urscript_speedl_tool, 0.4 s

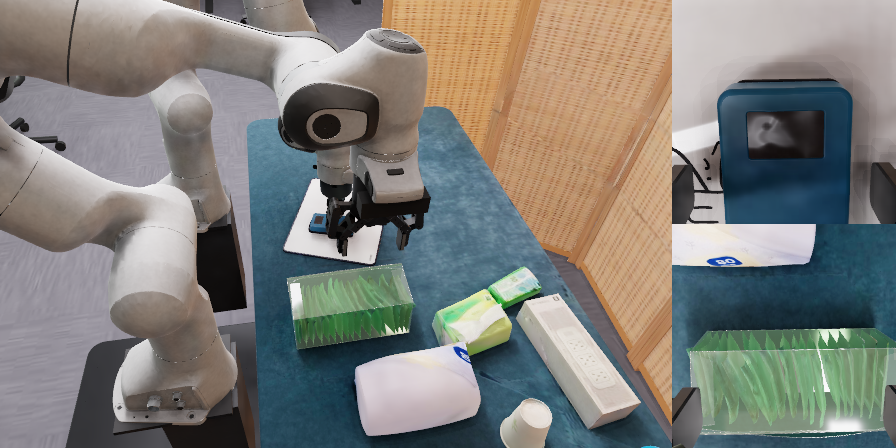R 60 546 545, -3 100 -2, -98 -3 -18, 85. L 4 816 897, 0 100 1, -16 1 -99, 81. Camera 839, 0 67 74, 100 -1 0

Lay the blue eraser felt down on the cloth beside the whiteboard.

speedl(in_tool([0.000, 0.000, 0.000, 0.00, 0.00, 0.00]), a=5) # right
rq_move(0) # right
speedl(in_tool([0.000, 0.000, 0.002, -0.01, 0.01, -0.01]), a=5) # left
rq_move(189) # left
